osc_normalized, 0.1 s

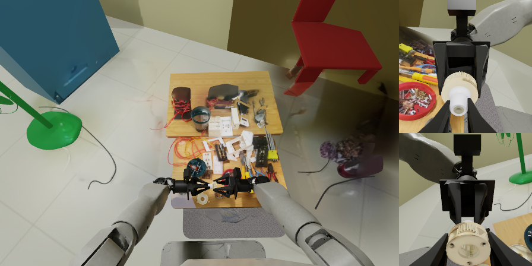R 400 -11 166, 0 100 0, 94 0 -34, 40. L 400 26 163, 0 -100 -1, -94 0 35, 17. Base. Camera 158 59 1059, 50 0 -86, -1 -100 -1

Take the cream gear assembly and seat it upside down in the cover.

[0.002, 0.002, 0.007, 0.003, -0.004, 0.002, 0.19, 0.000, 0.000, 0.000, 0.000, 0.000, 0.000, 0.76, 0.000, 0.000, 0.000]
